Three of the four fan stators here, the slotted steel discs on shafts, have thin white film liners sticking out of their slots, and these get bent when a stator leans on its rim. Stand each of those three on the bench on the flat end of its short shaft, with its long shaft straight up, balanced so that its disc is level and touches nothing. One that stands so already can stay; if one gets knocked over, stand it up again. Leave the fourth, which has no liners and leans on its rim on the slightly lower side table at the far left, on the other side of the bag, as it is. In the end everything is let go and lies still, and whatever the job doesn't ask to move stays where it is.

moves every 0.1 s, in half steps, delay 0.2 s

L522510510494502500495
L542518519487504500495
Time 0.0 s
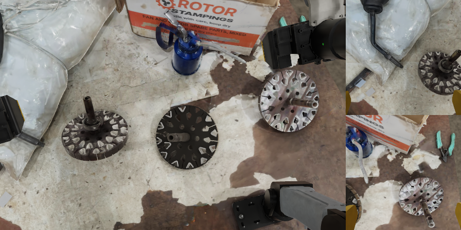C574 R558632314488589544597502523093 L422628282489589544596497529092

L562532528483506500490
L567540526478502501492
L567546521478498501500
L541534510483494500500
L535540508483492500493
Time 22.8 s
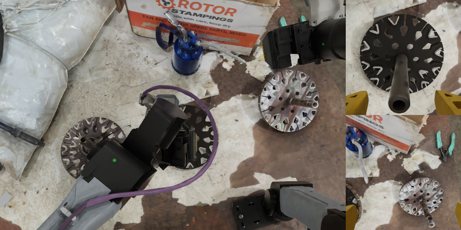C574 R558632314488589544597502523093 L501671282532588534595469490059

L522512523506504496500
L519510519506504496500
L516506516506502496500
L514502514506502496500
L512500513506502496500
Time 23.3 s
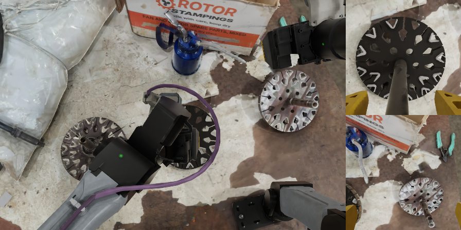C574 R558632314488589544597502523093 L503673284533588535595469490059

L510502514504502495500
L509502512
L509502512
L512502508
L512502508503504497500
L512502508503504497500
L511502510
L509502510
L509502510
L509500510503502497500
L511500510503502497500
L509502510503502497500
L509500510503502497500
L509500510504502495500
L509500510504502495500
L509500510503502497500
L511500510504502495500
L511500510504502495500
L511500510504502495500
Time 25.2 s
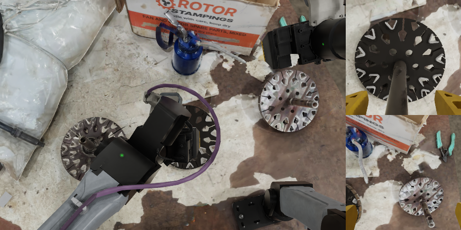C574 R558632314488589544597502523093 L503673284533588535594468490059

L511500510504502495500
L511500510504502495500
L509500510
L506500506
L503500503
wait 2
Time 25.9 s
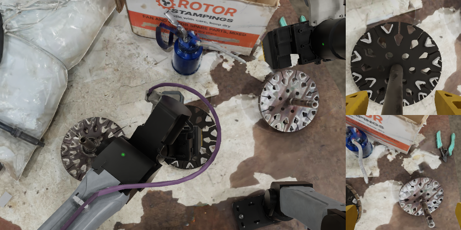C574 R558632314488589544597502523093 L505673285535587536594467489059

hold
hold
L497504497499500504480
L494506494496500505480
L491510490495498507489
L486514486494498506500
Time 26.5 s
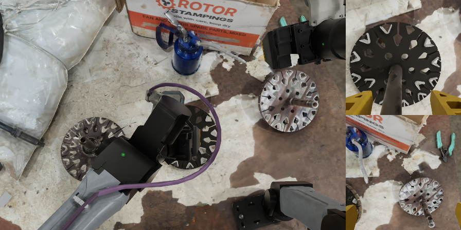C574 R558632314488589544597502523093 L505673285535587536594467489040

L486514486494498506500
L488512487494498506472
L491506490496498505472
L491504490496498505486
L492502493497498503494
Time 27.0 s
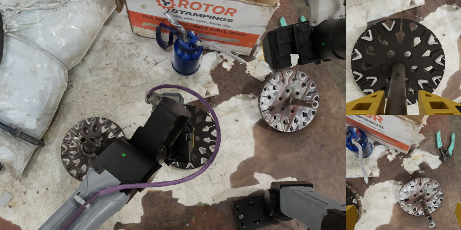C574 R558632314488589544597502523093 L504675284534588535594468489018

L492502493497498503494
L492502493497498503494
L494502492497498503504
L494502492
L494502494
L492502493
L492502493
L492502493
L492502493
L494502494
L494502494
L494502494
L492502493
L494502494
L492502493
L494502494
L492502493
L492502493
L494502494
L494502494
L492502493
L492502493
L492502493
L494502494
L494502494
L492502493
L492502493
L499500497492498510506
L506498502490498516500
L515496512482498526500
L524494517480498533500
